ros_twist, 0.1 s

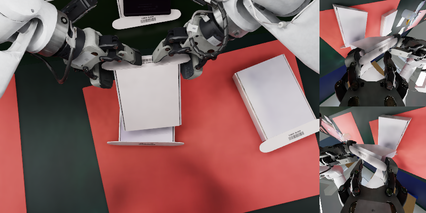R 470 -36 216, -15 64 -75, -20 -76 -61, 62. L 474 50 215, -20 -64 -75, 14 -77 62, 62. Camera 238 15 919, 21 -3 -98, -14 -99 0

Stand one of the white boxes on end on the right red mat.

right_twist: {linear: {x: -0.145, y: -0.005, z: 0.027}, angular: {x: -0.05, y: -0.23, z: 0.01}}
right_gripper: {position: 0.060}
left_twist: {linear: {x: -0.143, y: -0.004, z: 0.033}, angular: {x: 0.03, y: -0.20, z: -0.01}}
left_gripper: {position: 0.060}
